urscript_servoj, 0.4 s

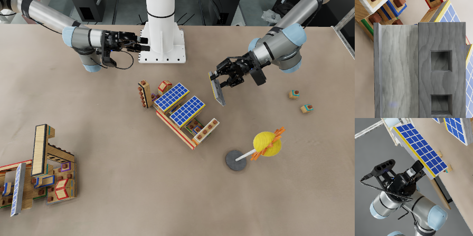R joints 10 -73 87 28 90 126, 236 -52 217, 10 99 -4, -49 1 -87, 79. L joints -34 -96 -96 -171 -117 -84, 370 228 137, 11 -73 -67, -12 -68 72, 66. Camera 800 5 697, -43 7 -90, 6 100 5
servoj([0.1824, -1.2781, 1.5159, 0.4921, 1.5713, 2.1926]) # right
rq_move(24) # right
servoj([-0.6010, -1.6784, -1.6722, -2.9890, -2.0475, -1.4594]) # left
rq_move(62) # left

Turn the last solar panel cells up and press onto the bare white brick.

servoj([0.1885, -1.2751, 1.5154, 0.4879, 1.5842, 2.1867]) # right
rq_move(26) # right
servoj([-0.3795, -1.8891, -1.4868, -3.5252, -1.9149, -2.0029]) # left
rq_move(180) # left
